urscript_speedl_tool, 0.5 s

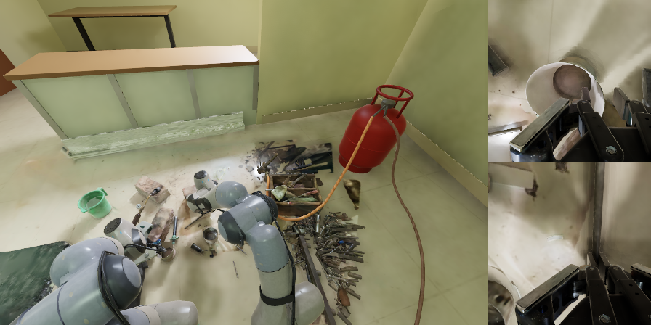R -232 1096 664, 0 100 1, -69 -1 73, 9. L -464 1035 366, 15 99 4, -90 15 -41, 35. Camera 1115, 0 71 71, 100 1 0

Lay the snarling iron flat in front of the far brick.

speedl(in_tool([-0.001, 0.003, 0.000, 0.00, 0.00, 0.00]), a=5) # right
rq_move(255) # right
speedl(in_tool([0.000, 0.000, 0.000, 0.00, -0.01, 0.00]), a=5) # left
rq_move(151) # left
